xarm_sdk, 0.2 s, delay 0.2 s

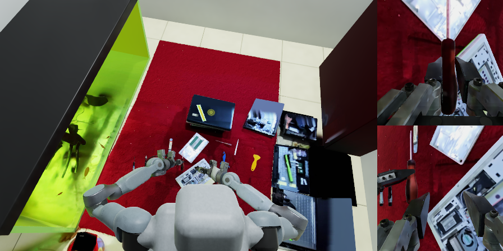R 381 -32 113, 42 58 -70, 0 -76 -64, 41. L 430 74 91, 31 -51 -80, 0 -84 54, 15. Camera 1 50 1538, 44 -1 -90, 0 -100 1
right.set_servo_cartesian([380.8, -32.3, 113.4, -137.2, -18.4, -16.6])
right.set_gripper_position(347)
left.set_servo_cartesian([429.6, 73.7, 90.9, 146.1, -15.1, 10.2])
left.set_gripper_position(123)

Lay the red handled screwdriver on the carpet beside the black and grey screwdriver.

right.set_servo_cartesian([414.4, -33.2, 93.2, -148.5, -17.2, -10.8])
right.set_gripper_position(165)
left.set_servo_cartesian([420.3, 180.8, 72.2, 167.5, -17.7, 3.7])
left.set_gripper_position(0)
